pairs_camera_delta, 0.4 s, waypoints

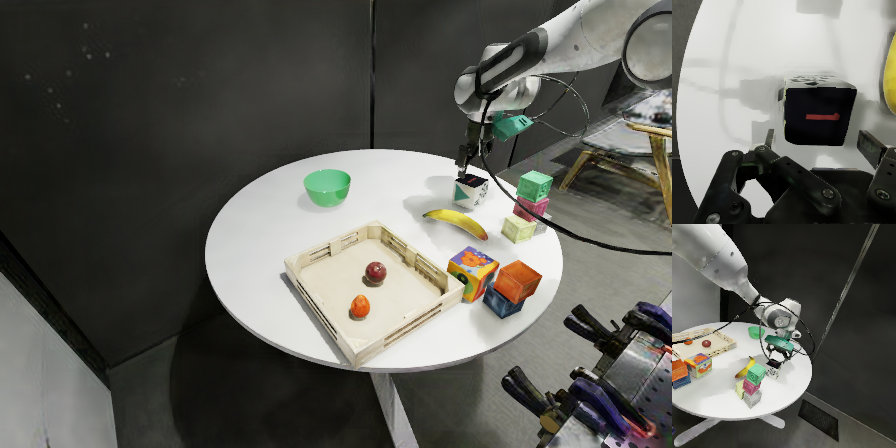R 407 -155 980, 3 79 61, -78 40 -48, 88. Camera 566, -5 -81 -59

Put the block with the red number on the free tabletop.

position x=+2 y=-51 z=-51 rotation rx=-1.7 ry=+0.9 rz=-1.0
